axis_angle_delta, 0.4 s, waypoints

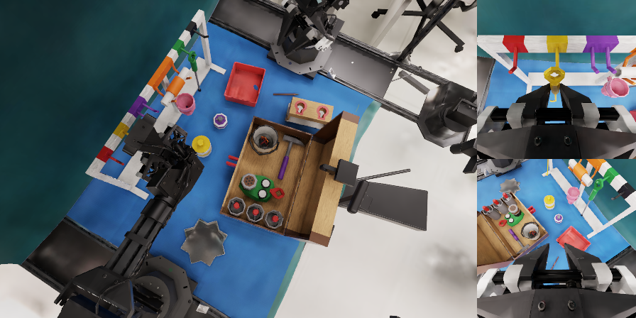R 3 -254 281, 35 61 -71, 87 -49 1, 29. L 185 134 201, 76 3 -64, 4 -100 0, 16. Camera -118 201 891, 12 -22 -97, -87 -49 0

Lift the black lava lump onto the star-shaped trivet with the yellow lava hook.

right position: 0.0 0.0 0.0; gripper: 3.0
left position: -2.5 -0.5 3.2; rotation: -0.59 -0.15 -0.79 1.3; gripper: 0.1
